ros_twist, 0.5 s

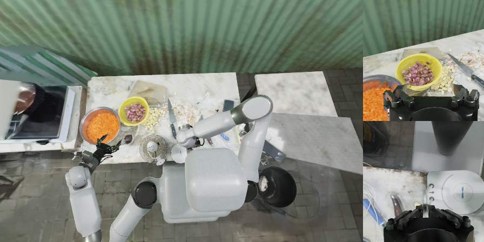R 236 -36 161, 2 -21 -98, -12 97 -21, 8. L 297 439 274, 76 -32 -57, -39 -92 -1, 88. Camera 37 47 1308, 31 0 -95, -5 -100 -1

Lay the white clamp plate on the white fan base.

right_twist: {linear: {x: 0.001, y: 0.001, z: -0.002}, angular: {x: 0.00, y: -0.01, z: 0.00}}
right_gripper: {position: 0.032}
left_twist: {linear: {x: 0.000, y: 0.000, z: 0.000}, angular: {x: 0.00, y: 0.00, z: 0.00}}
left_gripper: {position: 0.088}
